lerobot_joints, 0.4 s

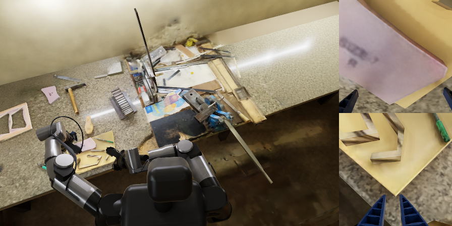R joints -87 -4 74 -86 135 -63 139, 318 277 40, 32 52 -79, 85 -53 0, 18. L joints -81 76 -99 -39 -60 -69 54, 425 574 42, 7 6 -100, -85 53 -3, 101. Camera -106 -23 1255, 52 -3 -86, -7 -100 -1
{"right_j1.pos": -86.6, "right_j2.pos": -4.2, "right_j3.pos": 74.3, "right_j4.pos": -85.8, "right_j5.pos": 135.0, "right_j6.pos": -62.8, "right_j7.pos": 139.2, "right_grip.pos": 17, "left_j1.pos": -80.7, "left_j2.pos": 76.1, "left_j3.pos": -98.5, "left_j4.pos": -39.3, "left_j5.pos": -59.9, "left_j6.pos": -69.4, "left_j7.pos": 54.2, "left_grip.pos": 100}

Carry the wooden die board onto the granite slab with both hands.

{"right_j1.pos": -89.0, "right_j2.pos": -5.8, "right_j3.pos": 71.6, "right_j4.pos": -88.9, "right_j5.pos": 132.9, "right_j6.pos": -65.5, "right_j7.pos": 139.5, "right_grip.pos": 17, "left_j1.pos": -84.1, "left_j2.pos": 77.9, "left_j3.pos": -98.8, "left_j4.pos": -40.4, "left_j5.pos": -61.1, "left_j6.pos": -72.1, "left_j7.pos": 53.5, "left_grip.pos": 100}
